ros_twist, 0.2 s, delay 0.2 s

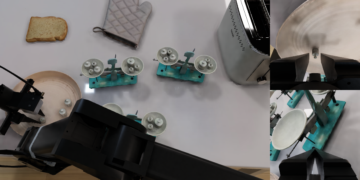R 235 73 39, 58 -58 -58, -81 -32 -49, 0. L 280 272 35, -18 -54 -82, 95 -30 -1, 24. Camera 3 4 711, 47 -3 -88, -4 -100 1

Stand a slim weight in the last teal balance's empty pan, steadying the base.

right_twist: {linear: {x: -0.015, y: -0.004, z: -0.017}, angular: {x: 0.04, y: 0.07, z: -0.04}}
right_gripper: {position: 0.000}
left_twist: {linear: {x: -0.001, y: 0.001, z: 0.002}, angular: {x: -0.03, y: 0.01, z: 0.02}}
left_gripper: {position: 0.007}
